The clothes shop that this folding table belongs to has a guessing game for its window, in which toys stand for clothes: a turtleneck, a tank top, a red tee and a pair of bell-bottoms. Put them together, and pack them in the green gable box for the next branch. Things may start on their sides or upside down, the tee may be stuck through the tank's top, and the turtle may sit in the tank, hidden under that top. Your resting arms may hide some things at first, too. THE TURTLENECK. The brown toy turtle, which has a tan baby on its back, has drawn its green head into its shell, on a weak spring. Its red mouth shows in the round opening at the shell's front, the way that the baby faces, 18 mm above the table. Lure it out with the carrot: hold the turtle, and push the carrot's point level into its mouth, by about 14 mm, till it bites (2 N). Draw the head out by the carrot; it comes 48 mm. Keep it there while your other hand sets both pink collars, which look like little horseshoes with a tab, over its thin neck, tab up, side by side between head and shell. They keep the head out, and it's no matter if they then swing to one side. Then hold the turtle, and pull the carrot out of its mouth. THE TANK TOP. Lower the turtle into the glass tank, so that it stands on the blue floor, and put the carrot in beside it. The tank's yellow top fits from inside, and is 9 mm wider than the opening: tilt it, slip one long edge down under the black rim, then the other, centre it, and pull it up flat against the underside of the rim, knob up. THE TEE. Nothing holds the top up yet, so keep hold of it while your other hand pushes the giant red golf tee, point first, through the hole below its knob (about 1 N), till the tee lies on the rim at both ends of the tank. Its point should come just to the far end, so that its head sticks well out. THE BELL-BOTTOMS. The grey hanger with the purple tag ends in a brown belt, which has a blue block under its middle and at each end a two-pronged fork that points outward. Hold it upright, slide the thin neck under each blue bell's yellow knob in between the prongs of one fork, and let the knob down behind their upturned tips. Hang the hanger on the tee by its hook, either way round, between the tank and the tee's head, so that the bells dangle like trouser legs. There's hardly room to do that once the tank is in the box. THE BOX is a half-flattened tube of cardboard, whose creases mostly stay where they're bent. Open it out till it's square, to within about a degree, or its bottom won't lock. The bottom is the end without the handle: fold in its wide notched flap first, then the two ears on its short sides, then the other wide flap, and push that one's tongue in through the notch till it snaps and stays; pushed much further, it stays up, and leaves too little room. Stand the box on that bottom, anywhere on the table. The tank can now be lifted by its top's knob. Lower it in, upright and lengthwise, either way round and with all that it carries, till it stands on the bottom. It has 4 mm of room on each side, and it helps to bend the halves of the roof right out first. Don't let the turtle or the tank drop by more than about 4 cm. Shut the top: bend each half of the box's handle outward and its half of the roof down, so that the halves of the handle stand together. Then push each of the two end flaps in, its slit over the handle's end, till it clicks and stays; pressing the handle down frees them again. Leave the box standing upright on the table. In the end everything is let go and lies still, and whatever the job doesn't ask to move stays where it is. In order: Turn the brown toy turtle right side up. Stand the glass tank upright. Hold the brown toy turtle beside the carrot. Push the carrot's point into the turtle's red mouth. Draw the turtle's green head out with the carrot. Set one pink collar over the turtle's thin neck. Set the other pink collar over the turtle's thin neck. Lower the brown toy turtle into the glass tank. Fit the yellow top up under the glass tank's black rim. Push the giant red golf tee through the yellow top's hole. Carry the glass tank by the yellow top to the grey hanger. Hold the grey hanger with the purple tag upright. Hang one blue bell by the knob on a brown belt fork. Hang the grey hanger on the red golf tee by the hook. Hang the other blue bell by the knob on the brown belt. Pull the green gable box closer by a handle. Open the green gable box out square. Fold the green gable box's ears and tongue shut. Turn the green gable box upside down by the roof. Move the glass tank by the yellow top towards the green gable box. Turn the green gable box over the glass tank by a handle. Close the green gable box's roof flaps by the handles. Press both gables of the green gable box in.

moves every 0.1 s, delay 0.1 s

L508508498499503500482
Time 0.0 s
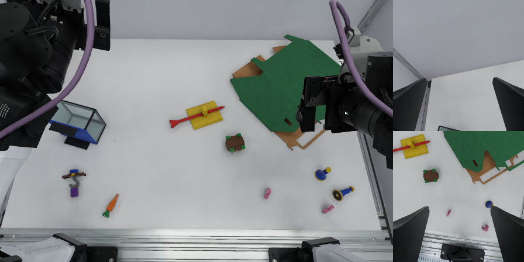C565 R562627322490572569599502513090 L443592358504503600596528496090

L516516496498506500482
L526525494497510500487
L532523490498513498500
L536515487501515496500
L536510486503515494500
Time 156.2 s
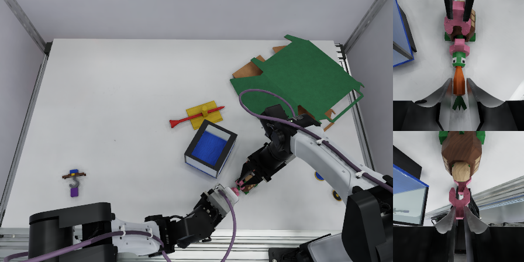C565 R531694301470594483560504420011 L519706290568544559566501424015

R499502495
R499502494
R499503494
R499502494
R499502494
R499502494
R499502494
R499502494
R499502495
R500502496
R500501497
R501501498
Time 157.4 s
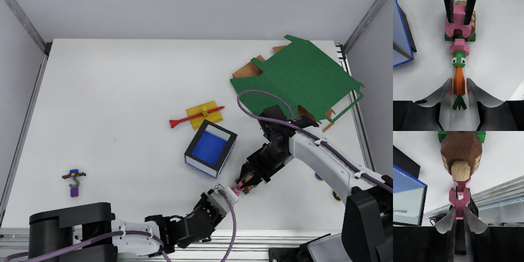C565 R531694300471594482561503421011 L519706290568544559566501424015

R500501498
R500501498
R500501498
R501501498
R501501498
R501501498
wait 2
R500503500
R500505500
R501508501
R500509502500499500490
R500506504
R500503504
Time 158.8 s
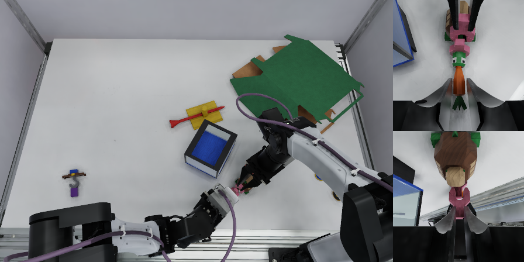C565 R531697299472594480561501421011 L519706290568544559566501424015

R500501503
R500500503
R500500503
R500500503
R500500503
R500500503
R500500502
hold
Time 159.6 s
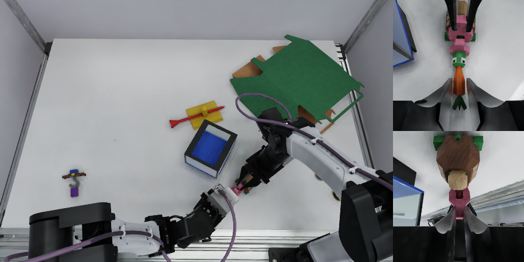C565 R531697300472594480562502421011 L519706290568544559566501424015

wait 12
R500502501
R500505501
R500505501
R500508500
R500509501
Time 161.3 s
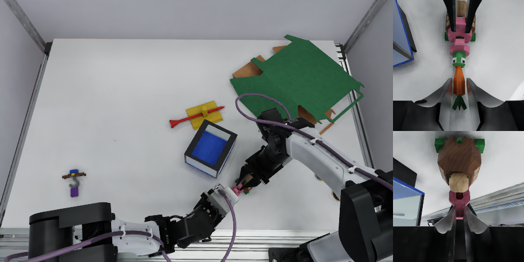C565 R531698300472594481562503421011 L519706290568544559566501424015

R500507501
R500505502
R500502502
hold
hold
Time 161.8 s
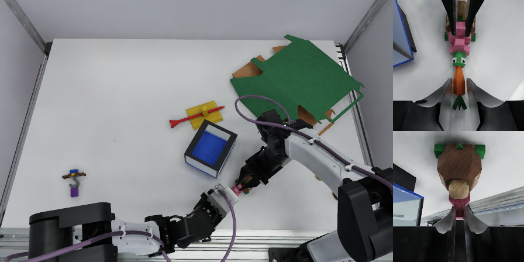C565 R531700300472594481562503422011 L519706290568544559566501424015

hold
R500504500
R500507500
R500507500
R500508501
R500508502
R500507501
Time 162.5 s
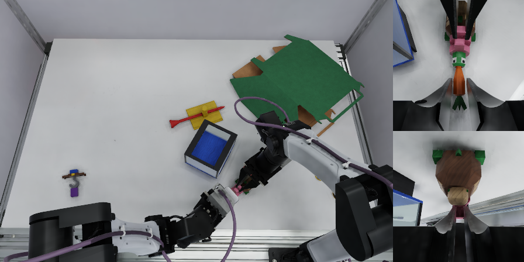C565 R531702300472594480562502422011 L519706290568544559566501424015

R500505501
hold
hold
hold
R500500501499500499514
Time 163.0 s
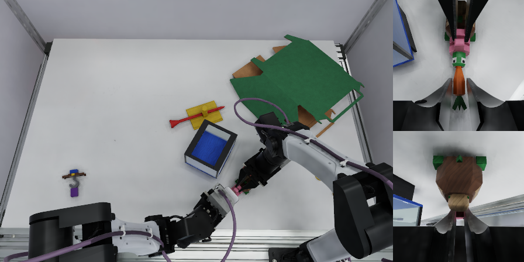C565 R531703300472594481562503422011 L519706290568544559566501424015

R500500500499500499513
R500500501499500499512
R500498501
R500498501
R500497501
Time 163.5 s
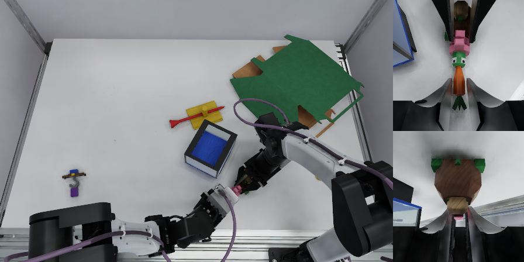C565 R531704300473594480562501422023 L519706290568544559566501424015

R500497501
R500497501
R500497501
R500497501
R500497501
R499497501
R499497501
R499497502
R499497502
R499497503
R499497503
R499497503
R499497503
R499497503
R499489503
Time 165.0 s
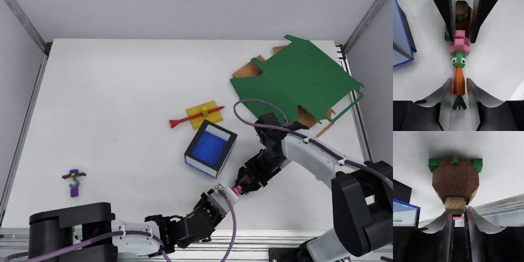C565 R531704299473594479562500422023 L519706290568544559566501424015

R499481503
R500472502502500500500
R501465500503500499500
R504469501507500493511
R506476502511500487511
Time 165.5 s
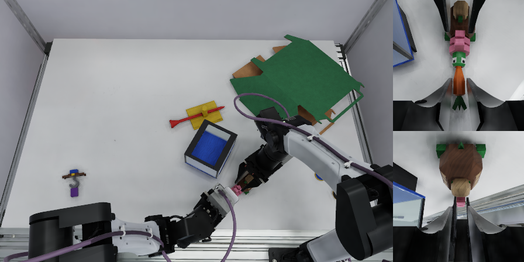C565 R531696301474595481562502422026 L519706290568544559566501424015

R510485503514501482508
R510491503515502479500
R512492507517503478500
R513491511519504477500
R513491513521505477500
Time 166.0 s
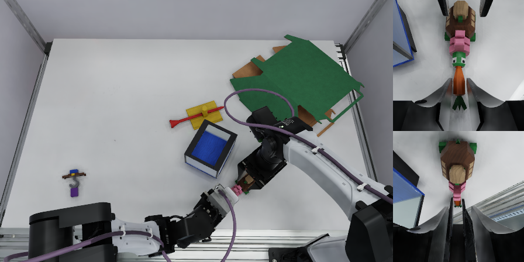C565 R534693301496600496565499424034 L519706290568544559566501424015

R514490515522505477500
R515489515522505477500
R516489516522505477500
R515489516522505478500
R514489516522505480500
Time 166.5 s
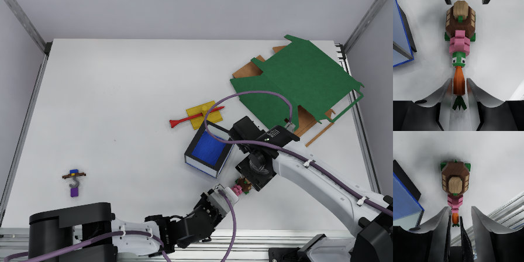C565 R537692304525595518566497425034 L519706290568544559566501424015

R511494514517505485500
R509499512513504491500
R507503510509504494500
R505507508507503496500
R504511506506502497500
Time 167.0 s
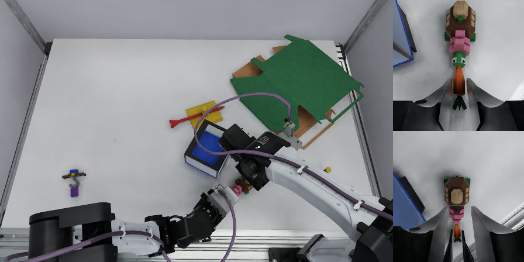C565 R539691306534590526564499423034 L519706290568544559566501424015

R503513505505502497500
R503512503504502497500
R503510502504501498500
R503508502504501498500
R503507501503501498500
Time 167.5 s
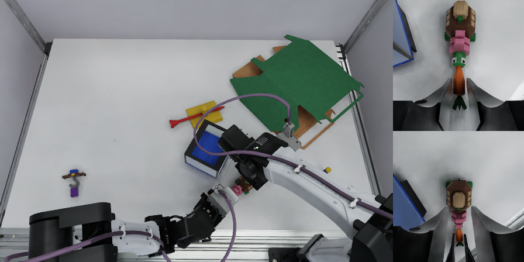C565 R539693306534590527563499423034 L519706290568544559566501424015

R503505502503501498500
R503505502503501498500
R503505502503501498500
R503505502503501498500
R503505502503501498500
R503505501503501498500
R502504500
R501502501
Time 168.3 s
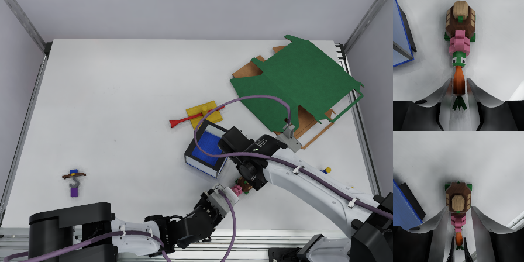C565 R540694307536589529563500422034 L519706290568544559566501424015

hold
hold
hold
hold
R499506499
R498510499501500499500
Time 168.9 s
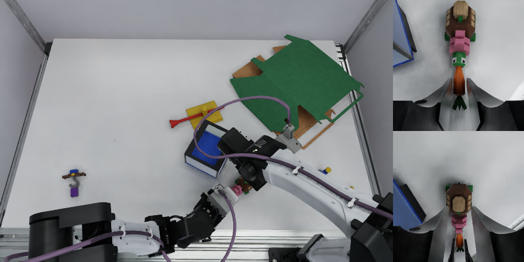C565 R540694307536588530563501422034 L519706290568544559566501424015

R497510499
R497510500
R497509501
R498509501
R499507501
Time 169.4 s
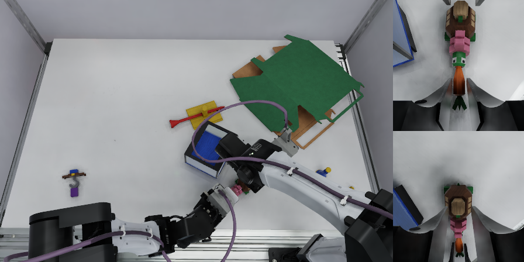C565 R539698306537588530563500422034 L519706290568544559566501424015

R498507501
R498508501
R499509501
R499507500
R499504501
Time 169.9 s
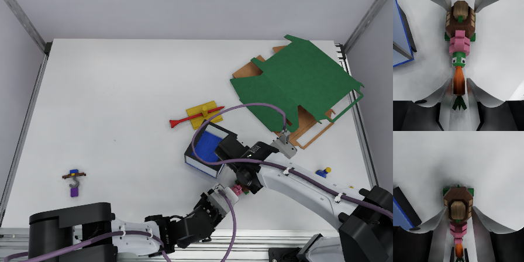C565 R539701306537588530563500422034 L519706290568544559566501424015

R499501501
hold
hold
hold
R500501499500500499465
